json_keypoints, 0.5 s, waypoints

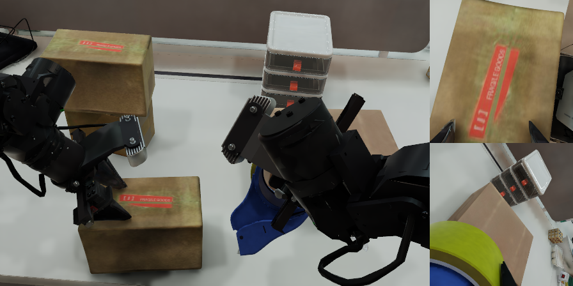R 281 -91 248, 89 3 -46, 42 -46 78, 21. L 281 148 124, 16 -55 -82, -95 -31 2, 57. Camera -117 10 623, 73 1 -69, 5 -100 3
{"right": {"points": [174.7, -94.3, 303.1, 272.5, -81.5, 231.7, 289.9, -100.5, 264.2]}, "left": {"points": [261.9, 214.2, 222.6, 244.3, 136.2, 125.2, 317.9, 160.0, 123.5]}}

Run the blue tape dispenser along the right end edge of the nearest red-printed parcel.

{"right": {"points": [213.1, -132.7, 307.4, 301.7, -127.0, 226.0, 311.5, -139.5, 238.2]}, "left": {"points": [257.9, 217.7, 208.5, 235.9, 145.9, 107.2, 308.9, 172.0, 102.6]}}
